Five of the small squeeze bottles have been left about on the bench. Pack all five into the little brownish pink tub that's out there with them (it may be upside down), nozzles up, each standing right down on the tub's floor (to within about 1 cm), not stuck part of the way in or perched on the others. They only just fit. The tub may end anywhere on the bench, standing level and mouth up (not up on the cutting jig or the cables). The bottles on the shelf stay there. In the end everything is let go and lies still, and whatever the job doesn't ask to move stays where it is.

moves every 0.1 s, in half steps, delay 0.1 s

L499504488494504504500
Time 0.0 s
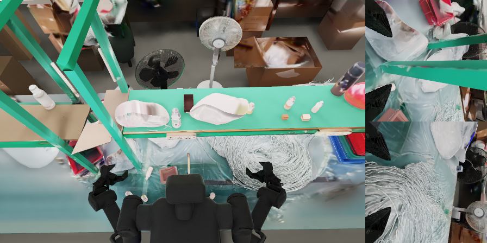C558 R611843374472559576593498536095e573800260 L390844374534556575592498460095e424802259

L501506476488508509500
L503518436473514515494e445468446
L506528402461520522494e431454429
L506542366453528528477
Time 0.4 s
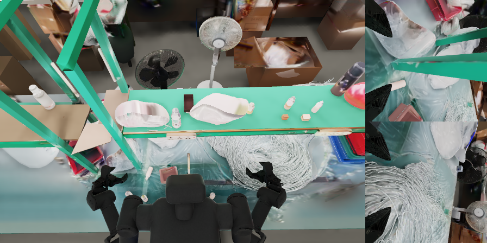C558 R611843374472559576593498536095e573800260 L390846365534568565589499455094e419798254

L511550353451530530479
L510558365455524528475
L515560385463522526484
L513552431477514515491
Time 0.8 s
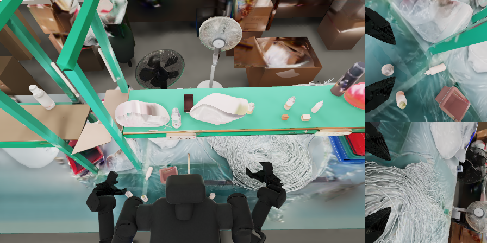C558 R611843374472559576593498536095e573800260 L391856339526590535580500440068e409789241

L513542469488508505500e488488493
L504524492
L502510496
hold
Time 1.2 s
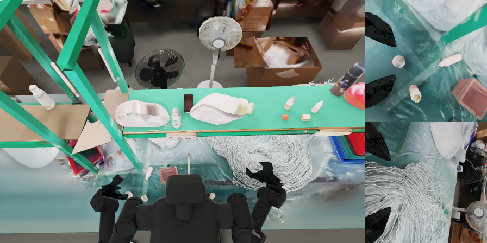C558 R611843374472559576593498536095e573800260 L393863333523594526577499436063e407786239

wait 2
L502516500500500500494
L504534500500500500494
L508548502500500500486
L510556506500500500489
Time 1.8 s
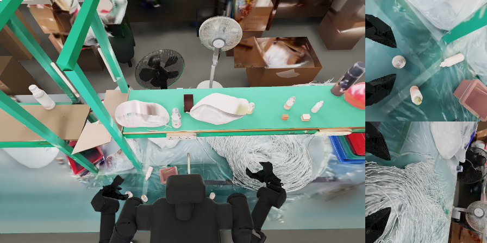C558 R611843374472559576593498536095e573800260 L393868333522594526577499436057e407787239

L510548506500500498487
L508538506500500498491
L504524504500500500489
L504514502500500500492
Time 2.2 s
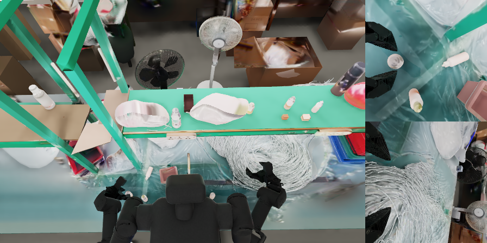C558 R611843374472559576593498536095e573800260 L394876334523594526577499436043e408789241

L502506502500500500460
L502504502500498500461
L502502502500498500472
L502500500500500500478
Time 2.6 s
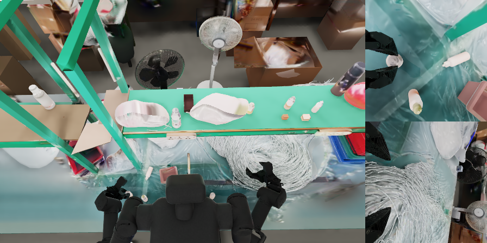C558 R611843374472559576593498536095e573800260 L394877334522594526577499436023e409789242

L502500500500500500478
L502502500500500500478
L504488500
L504474500
L529450511500506500490
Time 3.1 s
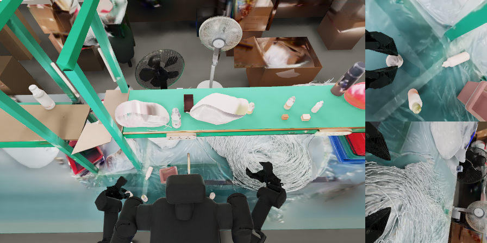C558 R611843374472559576593498536095e573800260 L395876334523594526577499436023e409789242

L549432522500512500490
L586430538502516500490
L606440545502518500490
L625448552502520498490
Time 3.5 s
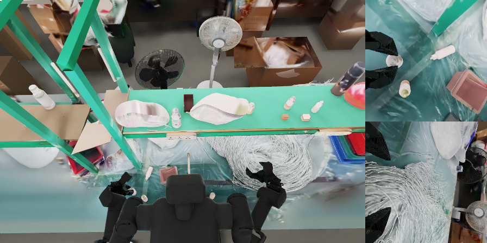C558 R611843374472559576593498536095e573800260 L406865339524594523572499431019e407789244

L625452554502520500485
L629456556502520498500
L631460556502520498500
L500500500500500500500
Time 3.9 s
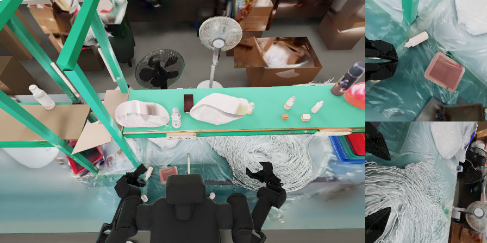C558 R611843374472559576593498536095e573800260 L430857348527594520563498423000e405793254

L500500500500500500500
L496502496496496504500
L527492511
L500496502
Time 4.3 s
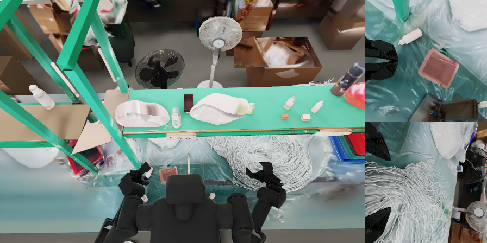C558 R611843374472559576593498536095e573800260 L434856349527594520563498422000e405794258

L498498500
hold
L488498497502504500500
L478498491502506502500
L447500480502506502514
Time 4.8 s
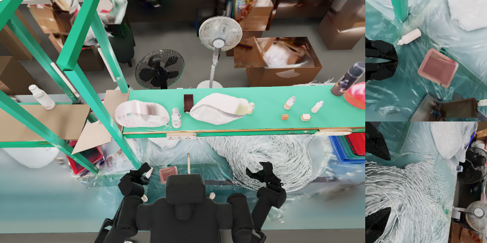C558 R611843374472559576593498536095e573800260 L433856349528594520561499421000e404793257

L431500471502508500508
L400504461500510502535
L390508453498512502529
L394520459498508502540
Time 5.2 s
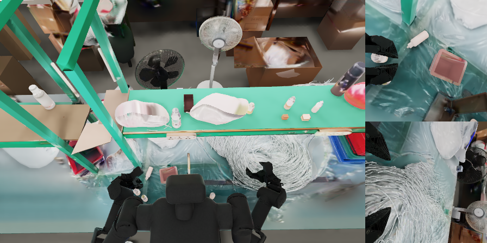C558 R611843374472559576593498536095e573800260 L420856343530593519554499416020e401788249

L410532464500506502531
L449534478500504502525
L477530489498500502514
L498516498498500500506
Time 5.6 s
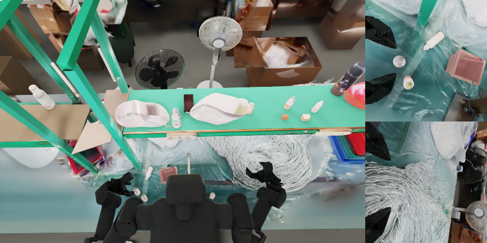C558 R611843374472559576593498536095e573800260 L406861338530594517550500414058e398783243

L500506500
hold
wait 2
L502518502500500500495
L504538504500500500495
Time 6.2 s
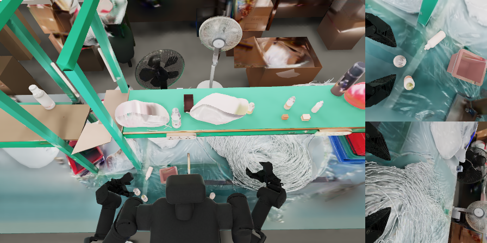C558 R611843374472559576593498536095e573800260 L406863338530594517550499414061e398783244

L508552504500500500487
L512556503500500500489
L512548503500500498487
L510538504500500498491
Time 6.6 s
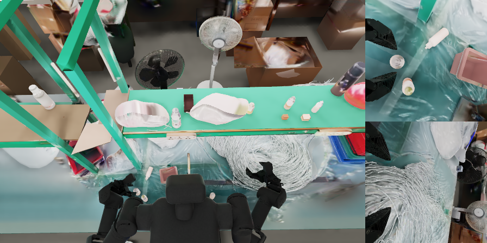C558 R611843374472559576593498536095e573800260 L407873339530594517550500413050e399785246

L504524502500500500489
L504516500500500500492
L502508502500500500460
L502504500500500500461
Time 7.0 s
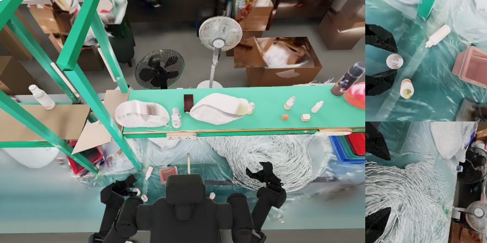C558 R611843374472559576593498536095e573800260 L408877339530594517550500413034e400787248

L502500500500500500472
L502500500500500500478
L502500500500498500478
L502500500500498500478
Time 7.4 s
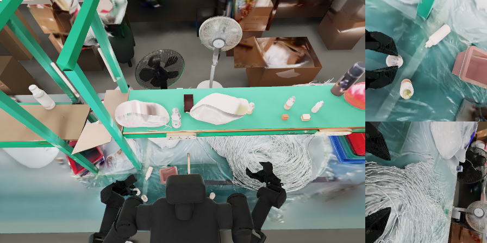C558 R611843374472559576593498536095e573800260 L408877339530594517550500413023e400787248

hold
L502486500
L504470502500502500490
L523440513500508500490
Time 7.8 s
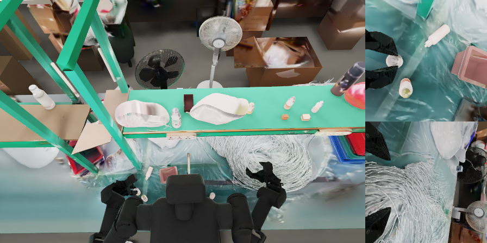C558 R611843374472559576593498536095e573800260 L409876339530594517550499413023e400787248

L541416526502514500490
L574406547504520500490
L599408556502524500490
L619418567502528500490
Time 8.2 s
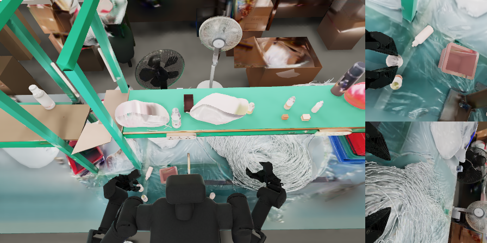C558 R611843374472559576593498536095e573800260 L420861344532594512541498409023e397787253

L623430572504528500490
L632446574504528500490
L634456576504528500490
L636474576504528498490
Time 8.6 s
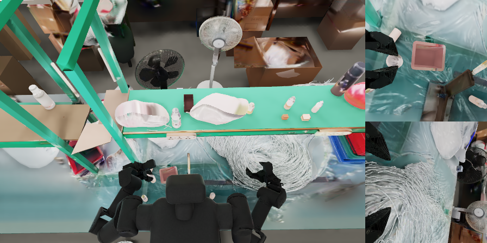C558 R611843374472559576593498536095e573800260 L444849356533594506523499403023e398791273

L638486578502528498490e546512638
L621508567502524500490e548502620
L601520563504522502490
L564530535500514500490
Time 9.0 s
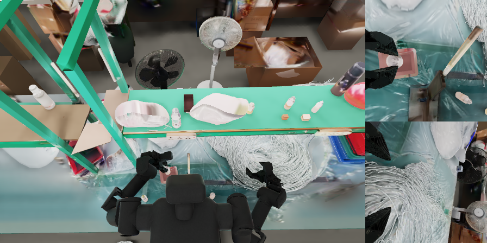C558 R611843374472559576593498536095e573800260 L469849369535594501505500400023e406795296

L531528519500508500490
L506518508
L504506502e496496508
hold
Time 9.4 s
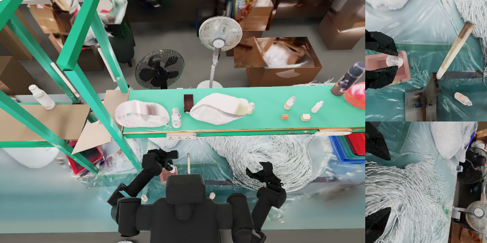C558 R611843374472559576593498536095e573800260 L476853373535594499500499400023e411795301

hold
hold
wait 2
L496508502
L496516502
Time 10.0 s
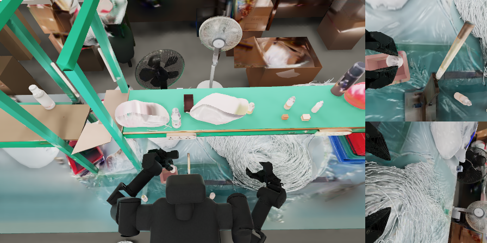C558 R611843374472559576593498536095e573800260 L476853373535594500500500400023e411795302

L496518500
L498512498
L500524500
L502542500
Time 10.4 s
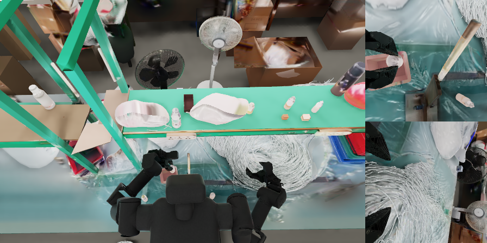C558 R611843374472559576593498536095e573800260 L475856373534594500500500400023e411795301

L500556496
L500562494
L500562494
L500560492
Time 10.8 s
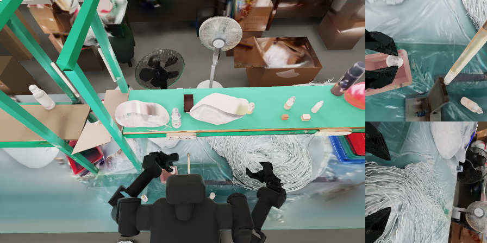C558 R611843374472559576593498536095e573800260 L475866374534594500500501400023e412796300

L500546494
L500536494
L502522496
L504514494
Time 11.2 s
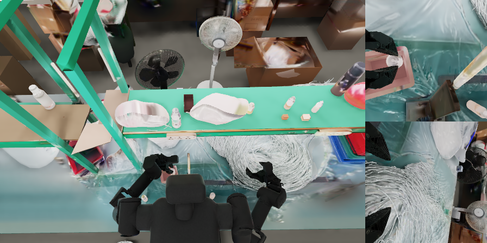C558 R611843374472559576593498536095e573800260 L474874373534594500500500400023e414797299

L504508496
L504504496
L504502496
L504502496
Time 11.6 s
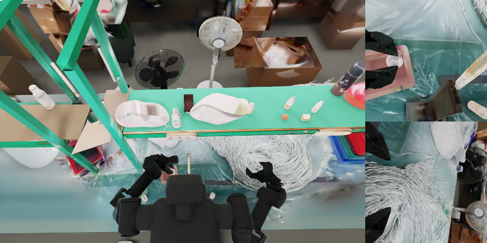C558 R611843374472559576593498536095e573800260 L474876373534594500500500400023e414797299

L504502496
L504502498
hold
hold
hold
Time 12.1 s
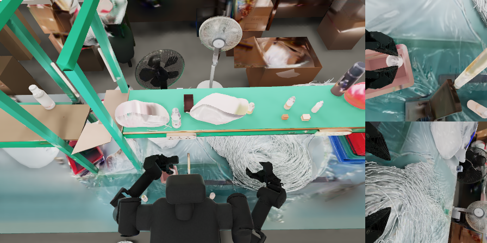C558 R611843374472559576593498536095e573800260 L475876373535594500500500400023e414798299

hold
L500500500500500500514
L500500500500500500511
L500498500500500500509
hold
L498486500
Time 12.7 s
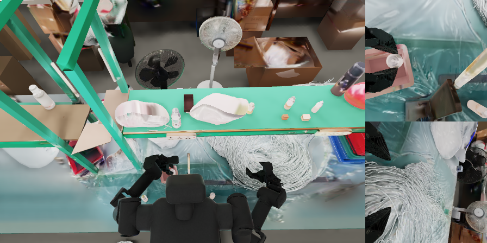C558 R611843374472559576593498536095e573800260 L475876373535594500500500400032e414797299

L496474500
L480446491500504508506
L463424480501510514506
L444424455505520522517
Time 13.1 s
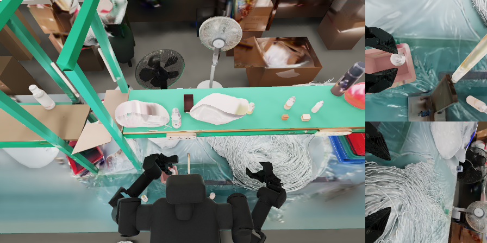C558 R611843374472559576593498536095e573800260 L472869371531595498498498400035e411796298

L421438432505526528515
L412462410503528530522
L408476404505526532516
L407486398505526532510
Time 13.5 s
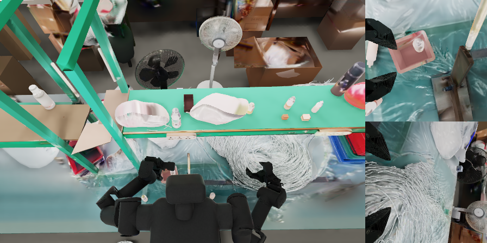C558 R611843374472559576593498536095e573800260 L457857358512599498481501402055e396788294

L407490396505528530500e416430454
L405498396507528530500e420422452
L405502396509528530500
L417514402507524526500
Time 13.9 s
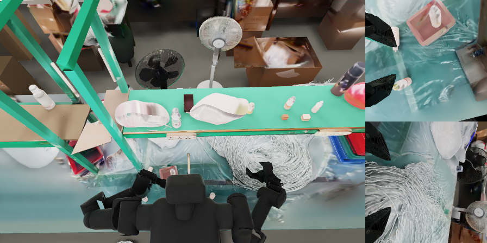C558 R611843374472559576593498536095e573800260 L438855339490599506462502408061e381776285

L426524411505522522500
L451530442503514514500
L474530467498506508500
L490518490
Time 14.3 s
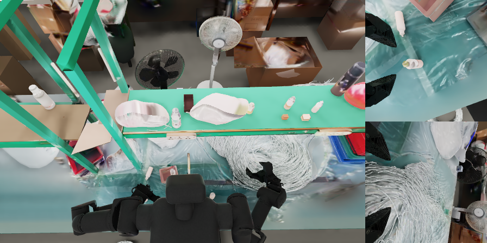C558 R611843374472559576593498536095e573800260 L426860326479597512450500413061e374766278

L496508496
L500502500
hold
hold
